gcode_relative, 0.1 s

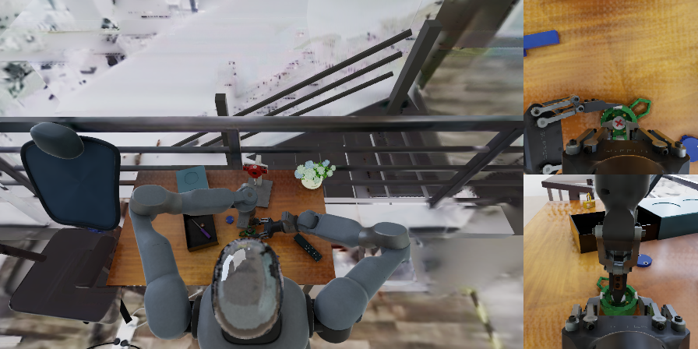R 415 31 12, 8 86 -50, 99 -10 -1, 52. L 414 36 24, -1 -1 -100, 19 98 -1, 19. Camera -94 -32 1268, 55 1 -84, -1 -100 -1

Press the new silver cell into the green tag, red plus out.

T1 G91 G1 X0.0 Y0.0 Z0.0 A0.0 B0.0 C0.0 S10.5
T2 G91 G1 X0.0 Y0.0 Z0.0 A-0.1 B-0.4 C0.1 S31.3
